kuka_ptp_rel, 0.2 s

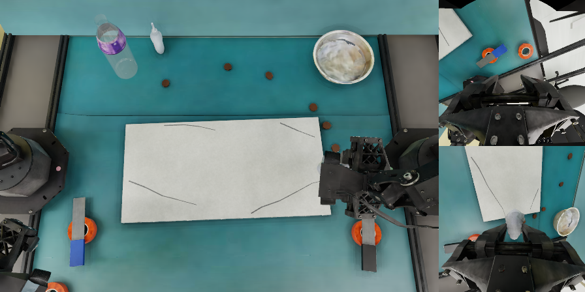R joints 27 -20 55 -28 56 42, -16 -243 106, 35 22 -91, 94 -5 35, 34. L joints -64 -22 44 0 68 -39, -200 373 143, 0 1 -100, -90 43 1, 61. Camera -172 3 792, 29 1 -96, 0 -100 -1

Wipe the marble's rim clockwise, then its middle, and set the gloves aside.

R: PTP_REL {A1 4.71, A2 -0.74, A3 0.12, A4 1.74, A5 0.94, A6 2.84}
R: GRIP(0.0)
